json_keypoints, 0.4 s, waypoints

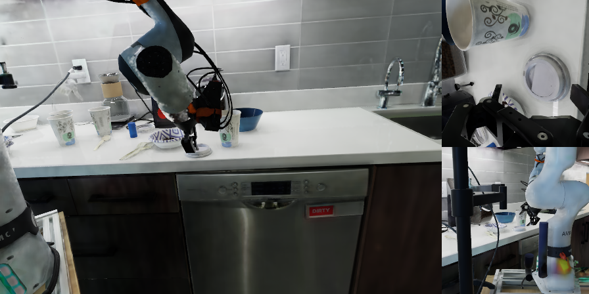R 492 123 69, 50 53 -69, -46 -51 -73, 89. Camera 132 -555 314, 52 78 -35, 82 -57 -7
{"arm": {"points": [432.4, 59.2, 151.7, 517.3, 150.5, 109.0, 466.9, 95.2, 29.7]}}

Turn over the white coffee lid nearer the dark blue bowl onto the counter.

{"arm": {"points": [412.1, 47.2, 202.2, 497.3, 139.1, 161.5, 447.6, 85.2, 81.1]}}
